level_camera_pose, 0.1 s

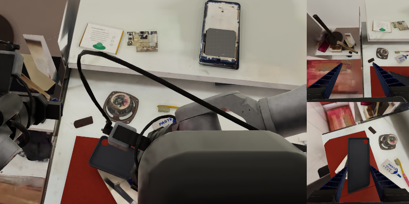R -35 1000 368, -46 87 19, 38 0 92, 68. L -249 917 480, 6 74 67, 100 0 -9, 98. Camera 1071, 0 89 46, 100 0 0
R491750342454587519538500592068 L438729370506574567600500491098

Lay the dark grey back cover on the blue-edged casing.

R497739351459587528556500583053
